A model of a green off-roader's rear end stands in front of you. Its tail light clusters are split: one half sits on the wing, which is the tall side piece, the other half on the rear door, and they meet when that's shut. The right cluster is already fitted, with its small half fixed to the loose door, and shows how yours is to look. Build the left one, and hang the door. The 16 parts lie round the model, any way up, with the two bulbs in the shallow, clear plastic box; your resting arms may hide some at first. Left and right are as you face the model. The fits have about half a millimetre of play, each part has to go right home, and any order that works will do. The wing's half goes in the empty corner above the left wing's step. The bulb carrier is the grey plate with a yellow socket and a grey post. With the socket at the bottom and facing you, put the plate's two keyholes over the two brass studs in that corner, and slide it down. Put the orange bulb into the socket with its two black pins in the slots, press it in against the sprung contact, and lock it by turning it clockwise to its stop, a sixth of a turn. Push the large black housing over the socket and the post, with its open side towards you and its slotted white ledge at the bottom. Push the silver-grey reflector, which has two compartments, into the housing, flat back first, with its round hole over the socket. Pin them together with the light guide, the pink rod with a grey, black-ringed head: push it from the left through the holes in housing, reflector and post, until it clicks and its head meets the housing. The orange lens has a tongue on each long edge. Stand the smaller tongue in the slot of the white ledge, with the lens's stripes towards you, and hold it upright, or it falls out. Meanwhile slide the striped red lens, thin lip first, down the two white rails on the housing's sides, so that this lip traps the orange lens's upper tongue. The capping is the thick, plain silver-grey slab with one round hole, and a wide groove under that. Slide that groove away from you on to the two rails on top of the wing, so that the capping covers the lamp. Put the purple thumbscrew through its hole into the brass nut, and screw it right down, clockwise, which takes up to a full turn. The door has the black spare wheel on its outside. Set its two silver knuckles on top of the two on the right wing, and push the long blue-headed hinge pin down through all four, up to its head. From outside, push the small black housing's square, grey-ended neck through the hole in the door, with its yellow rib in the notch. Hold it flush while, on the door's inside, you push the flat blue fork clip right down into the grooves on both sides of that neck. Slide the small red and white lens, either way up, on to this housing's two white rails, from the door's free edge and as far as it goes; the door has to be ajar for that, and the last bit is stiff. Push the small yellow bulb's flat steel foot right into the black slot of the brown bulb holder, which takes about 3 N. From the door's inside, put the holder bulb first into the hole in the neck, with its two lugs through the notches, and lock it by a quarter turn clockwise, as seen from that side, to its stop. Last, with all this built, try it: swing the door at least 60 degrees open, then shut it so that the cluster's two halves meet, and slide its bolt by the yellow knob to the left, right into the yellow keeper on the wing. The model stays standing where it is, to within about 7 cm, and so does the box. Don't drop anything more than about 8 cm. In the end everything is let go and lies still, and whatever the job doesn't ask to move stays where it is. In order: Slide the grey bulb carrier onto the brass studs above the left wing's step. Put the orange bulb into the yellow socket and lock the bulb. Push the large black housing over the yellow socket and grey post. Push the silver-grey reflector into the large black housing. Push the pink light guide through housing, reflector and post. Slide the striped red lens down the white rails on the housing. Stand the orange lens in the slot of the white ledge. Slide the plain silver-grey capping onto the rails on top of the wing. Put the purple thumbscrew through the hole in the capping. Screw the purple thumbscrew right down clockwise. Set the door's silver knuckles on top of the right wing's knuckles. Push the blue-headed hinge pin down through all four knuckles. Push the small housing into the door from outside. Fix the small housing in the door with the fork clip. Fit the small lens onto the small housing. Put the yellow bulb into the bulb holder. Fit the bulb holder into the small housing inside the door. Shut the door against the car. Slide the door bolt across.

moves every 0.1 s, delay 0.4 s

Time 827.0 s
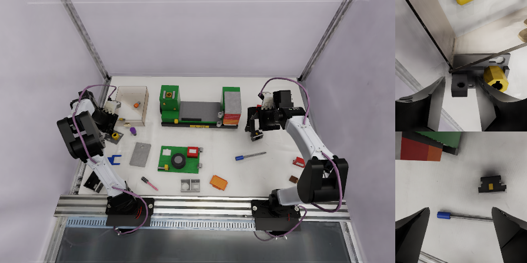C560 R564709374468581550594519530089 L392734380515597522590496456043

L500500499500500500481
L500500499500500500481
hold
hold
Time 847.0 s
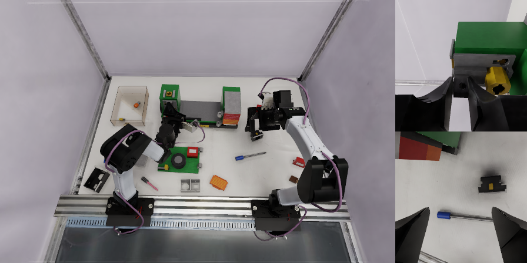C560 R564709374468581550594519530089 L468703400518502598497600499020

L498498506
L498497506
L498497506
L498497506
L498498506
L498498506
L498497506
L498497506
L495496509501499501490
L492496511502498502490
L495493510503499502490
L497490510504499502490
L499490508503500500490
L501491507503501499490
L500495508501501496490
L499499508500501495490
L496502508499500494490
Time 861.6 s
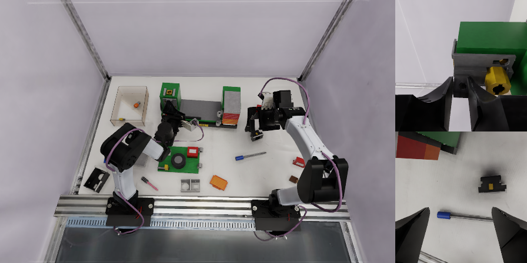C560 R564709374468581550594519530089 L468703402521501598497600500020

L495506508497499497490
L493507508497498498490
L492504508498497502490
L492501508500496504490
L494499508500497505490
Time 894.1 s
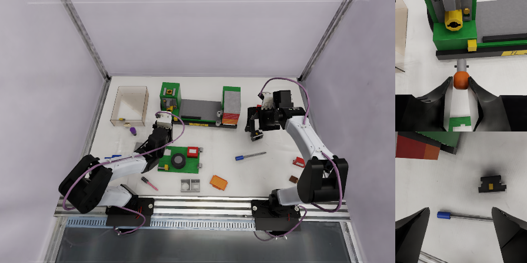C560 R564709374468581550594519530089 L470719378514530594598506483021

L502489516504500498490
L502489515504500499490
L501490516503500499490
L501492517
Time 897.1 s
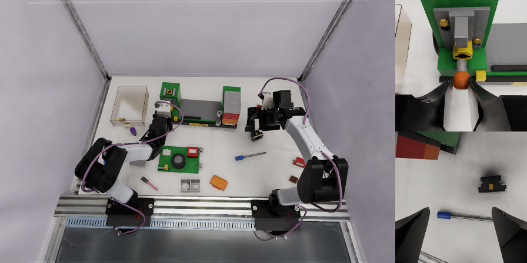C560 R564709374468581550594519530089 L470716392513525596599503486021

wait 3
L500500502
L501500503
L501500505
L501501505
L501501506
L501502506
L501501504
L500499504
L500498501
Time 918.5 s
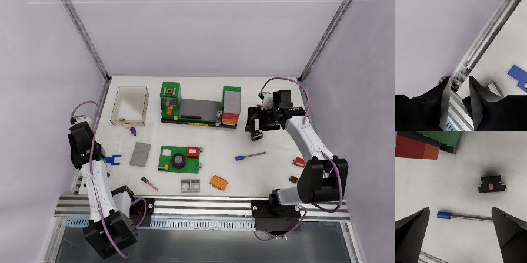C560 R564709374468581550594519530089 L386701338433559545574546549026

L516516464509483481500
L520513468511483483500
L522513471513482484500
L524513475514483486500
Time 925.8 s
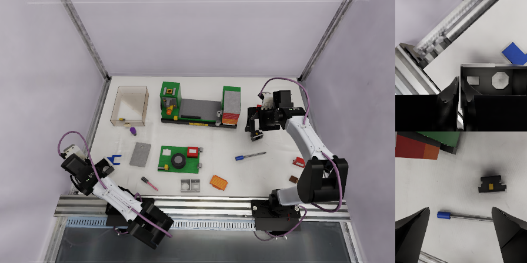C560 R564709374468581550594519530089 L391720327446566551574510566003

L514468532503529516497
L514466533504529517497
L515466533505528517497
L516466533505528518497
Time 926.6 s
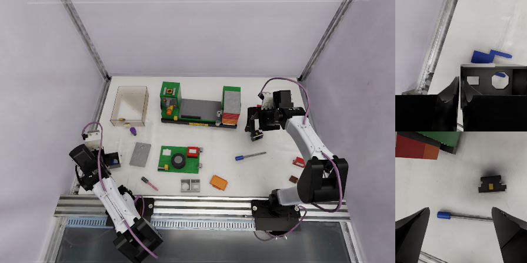C560 R564709374468581550594519530089 L399715338465561571594526524003

L525468529510529518497
L526470528510528518497
L528472526510528518497
L530475525510528518497
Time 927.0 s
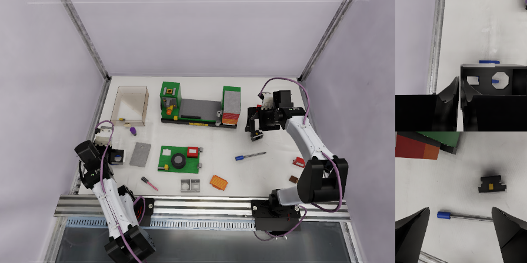C560 R564709374468581550594519530089 L403712344477556579593537501003

L532479522510527517497
L533482520511527517497
L533485517511526516497
L529485515511523514497
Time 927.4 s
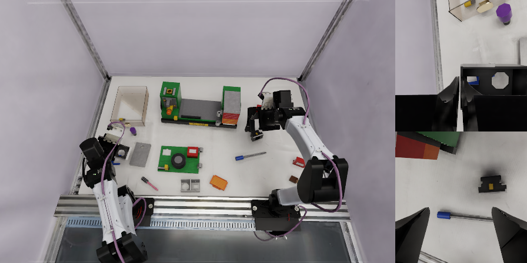C560 R564709374468581550594519530089 L410707352493549587583551478003

L525485513510520512497
L518485510509514509497
L516486508508513508497
L515488507507511507497
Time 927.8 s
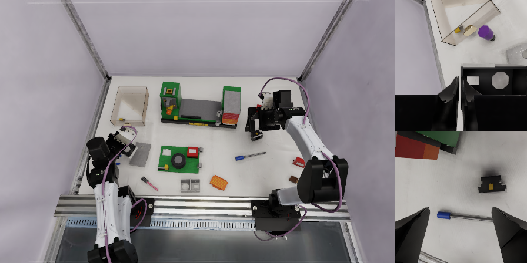C560 R564709374468581550594519530089 L417706356506545589571561465003

L515488506507511507497
L516489506507511507497
L515490506507511506497
L514490505507511506497
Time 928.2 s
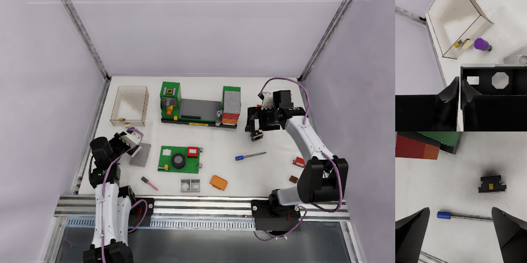C560 R564709374468581550594519530089 L421705358514541590562567460003

L513490505507510505497
L511489504506508504497
L509489504506506503497
L507489503505505503497
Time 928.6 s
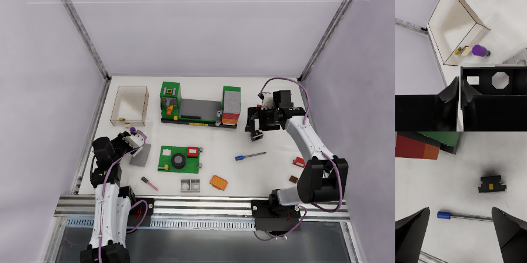C560 R564709374468581550594519530089 L424705360519540590555571456003

L506490503505504502497
L505491502505504502497
L505491502505504502497
L504492502504503502497
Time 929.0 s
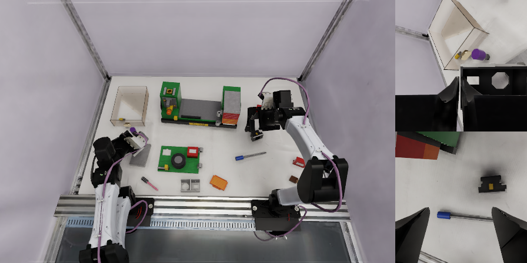C560 R564709374468581550594519530089 L425705360522539589553572456003

L503494502502502501497
L502497501
hold
L500498500
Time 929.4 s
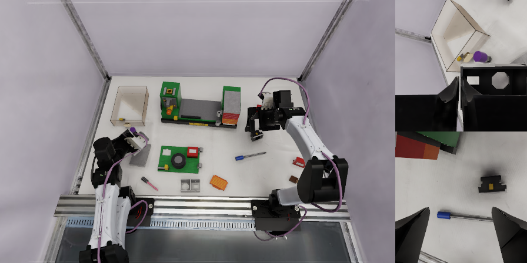C560 R564709374468581550594519530089 L426703361523536590551575457003

hold
hold
hold
L500498500
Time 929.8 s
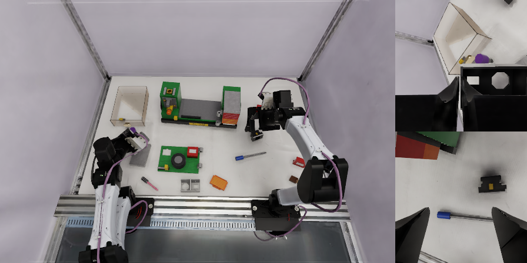C560 R564709374468581550594519530089 L427703361525536590549575457003

L499498500
L499498500
L499498500
L499498500
L510498502504506504497
L521498503506513507497
L531499503509519511497
L536502502510522512497
L538506501511522512497
L538507500512522512497
L538505500514522512497
L537503500515522512497
L537501501517521511497
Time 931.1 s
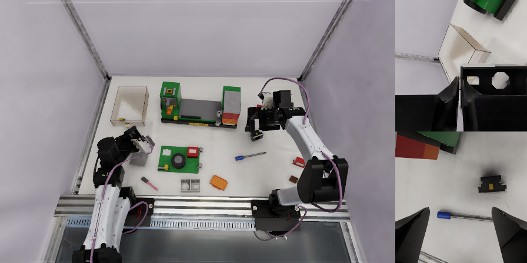C560 R564709374468581550594519530089 L434701363536532587535582455003

L538499501518521510497
L538500502519521509497
L538497503520520509497
L531494504519516507497
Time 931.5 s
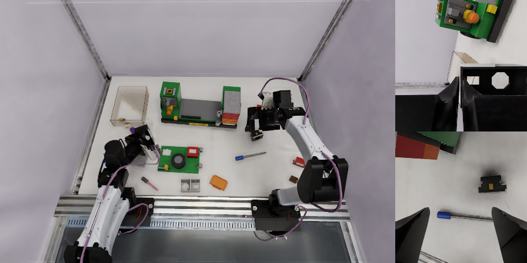C560 R564709374468581550594519530089 L445700364552526581517590461003

L524492504518513505497
L517492504516510503497
L515491503516508501497
L513495502513507501497
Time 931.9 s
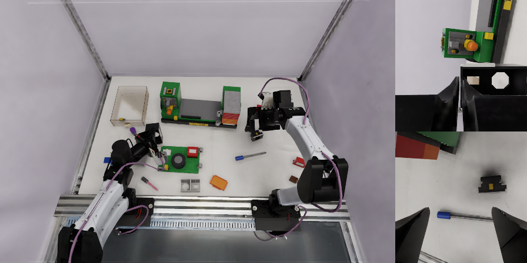C560 R564709374468581550594519530089 L457702367567521571500596472003

L511498501511506501497
L509498502510505500497
L508499502509504500497
L506501502508504500497
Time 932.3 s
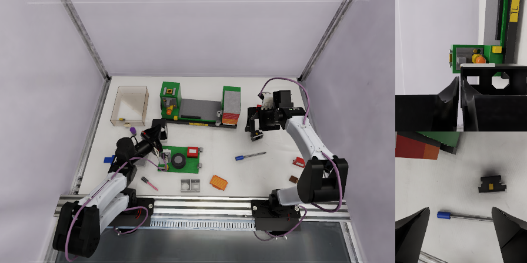C560 R564709374468581550594519530089 L462700370572516568496598482003

L504501502507503500497
L503500502507502500497
L502501503507502500497
L501502505507501499497
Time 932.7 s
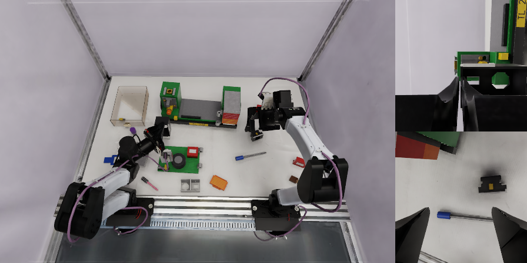C560 R564709374468581550594519530089 L465700373575511565495599489003

L500503507507501499497
L501500511506501499497
L501494514506501499497
L500488516507500499497
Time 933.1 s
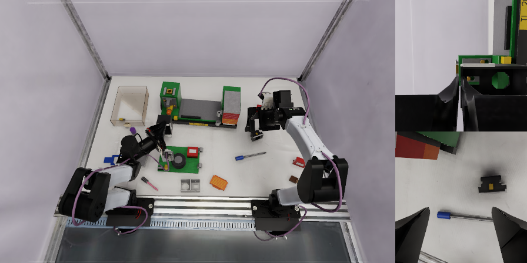C560 R564709374468581550594519530089 L466701375577509564495600492003

L498488512506499499497
L498494509504499500497
L497498507
L497500509
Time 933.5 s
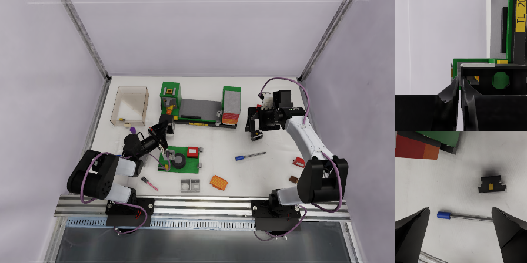C560 R564709374468581550594519530089 L468703380578507562495600495003

L497500510
L498500509
L498500509
L497500506
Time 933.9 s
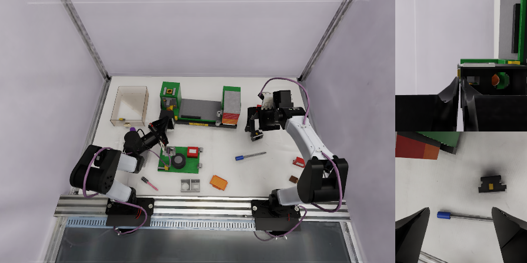C560 R564709374468581550594519530089 L468701382578505562495600498003

L497501503
L496501501
L496501500
L496501500
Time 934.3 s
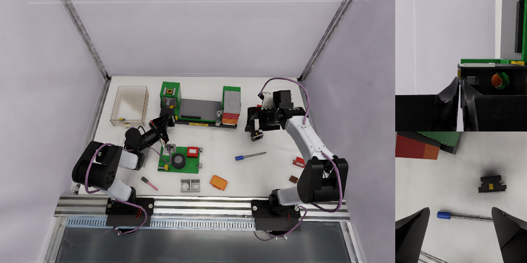C560 R564709374468581550594519530089 L468701385578505562495600498003

L496501500
L497501500
L498502499
L499503499
L499503499
L500503499
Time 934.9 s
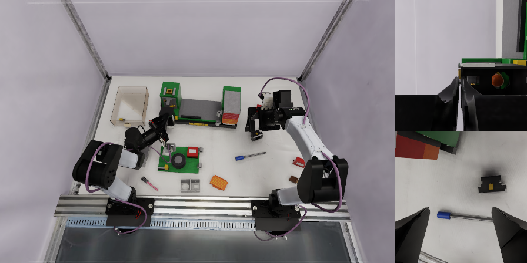C560 R564709374468581550594519530089 L468701386578504563495600499003

L500502499
L500502498
L500502499
L500502499
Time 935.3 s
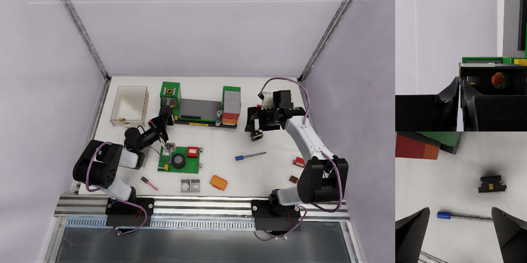C560 R564709374468581550594519530089 L467701386577504563495600499003

L500502499
L500502499
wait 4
L500499502
L500499505
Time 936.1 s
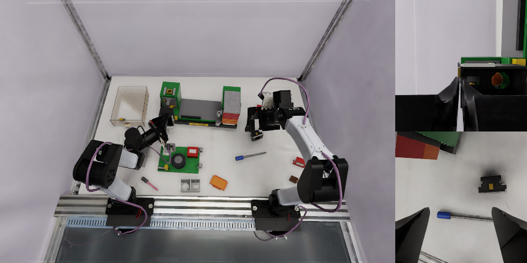C560 R564709374468581550594519530089 L467702386577505563495600499003

L501498507
L501498509
L501497512
L501495514
L501495512
L500496509
L500497506
L500498505
L500497505
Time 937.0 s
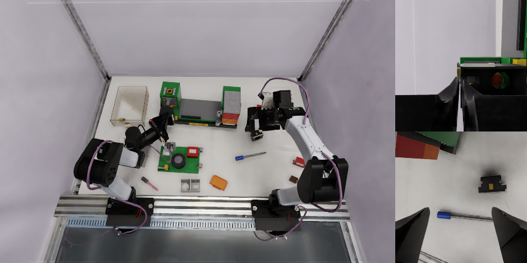C560 R564709374468581550594519530089 L468701388577505563495600498003

L501497505
L501497505
L501498504
hold
hold
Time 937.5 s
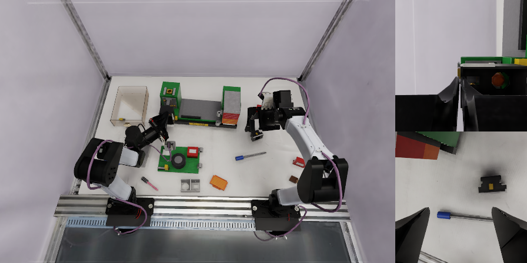C560 R564709374468581550594519530089 L468701388577505563495600498003

hold
hold
hold
L500499501
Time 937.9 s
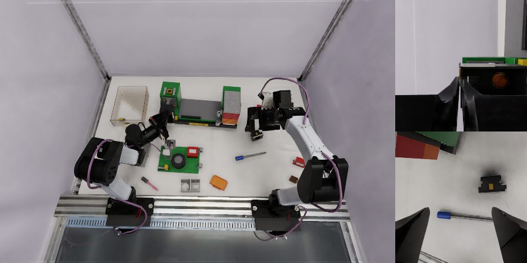C560 R564709374468581550594519530089 L468701389577505563495600498003

L500500503500499501497
L500500505
L500500506
L500501506
L500501506
L500501505
L499501503
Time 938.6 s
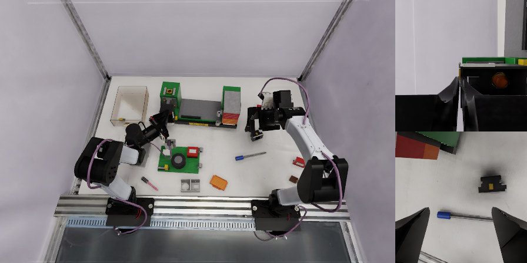C560 R564709374468581550594519530089 L468700390577505563495600499003

L499501503
L500500503
L500500503
L500500503
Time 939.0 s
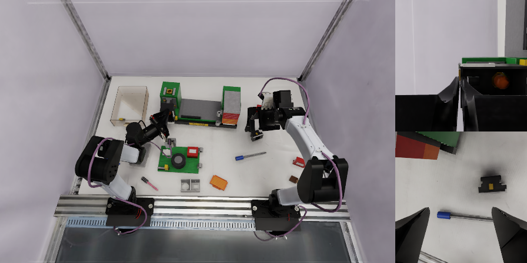C560 R564709374468581550594519530089 L468701391577505563494600498003

L500500503
L500500502
L500500502
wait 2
L500499498
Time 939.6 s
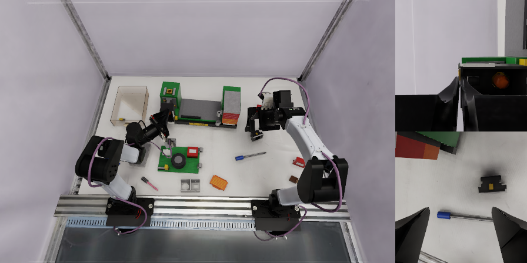C560 R564709374468581550594519530089 L468701392577506563494600499003

L500499498
L501500501
L501499504
L501500508
L501500511500499500497
L502500509
L501500508
L500500508
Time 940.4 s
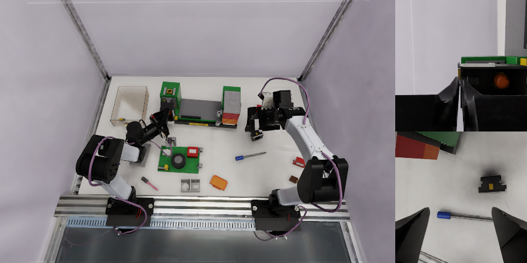C560 R564709374468581550594519530089 L468701393577506564494600498003

L500500508
L500500509
L501500509
L501500508
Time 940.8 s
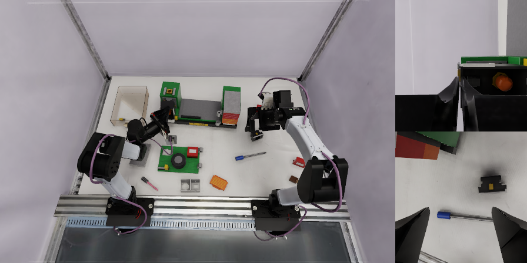C560 R564709374468581550594519530089 L468701395577506564494600498003

L501500505
L500500502
hold
hold
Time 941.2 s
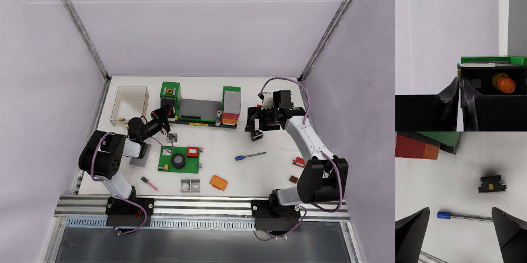C560 R564709374468581550594519530089 L468701397576506564494600498003

L500500501500500500524
L501500501500500500524
L500500501500500500521
hold
L499503500
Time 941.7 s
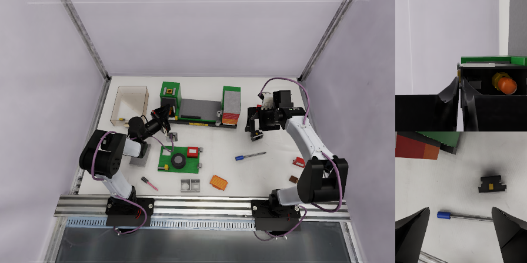C560 R564709374468581550594519530089 L469701398576506564494600498004

L500503499
L500503499
L498501494
L496500490
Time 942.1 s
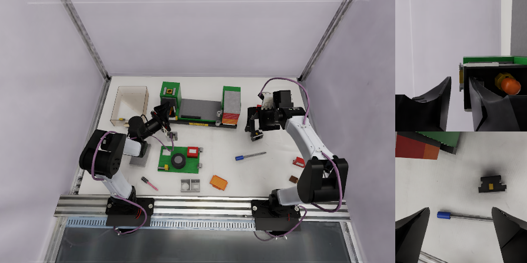C560 R564709374468581550594519530089 L469700398576505564494600499026

L495500489
L493499487501500500500
L491495488
L491494488
L494492488503502499500
L494492490503502499500
L494494491502502500500
L493497492500501500500
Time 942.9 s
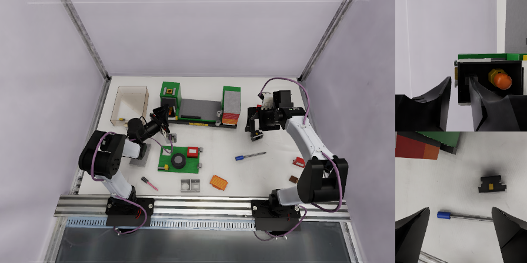C560 R564709374468581550594519530089 L466702397575507565494600497026

L495497492
L498497492
L500499492
L500500492
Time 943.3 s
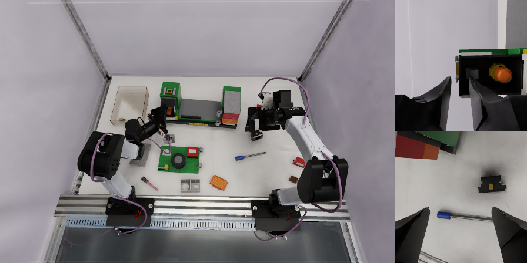C560 R564709374468581550594519530089 L464702396575506566494600498026

L500501493
L500500493
L500500494
L500500496
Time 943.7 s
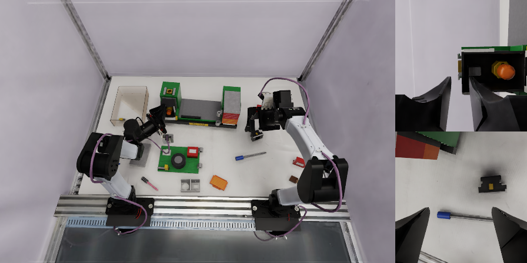C560 R564709374468581550594519530089 L464701396575505566494600499026

L500501498
L500502499
hold
hold
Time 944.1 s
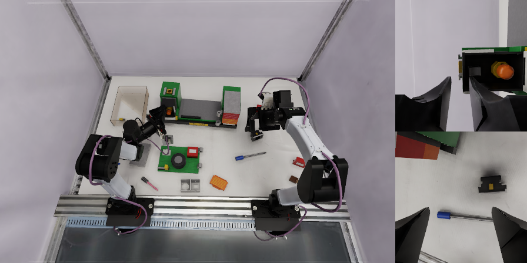C560 R564709374468581550594519530089 L464700394576506565494600499026

hold
hold
L503503496497501500500
L507506492494502499500
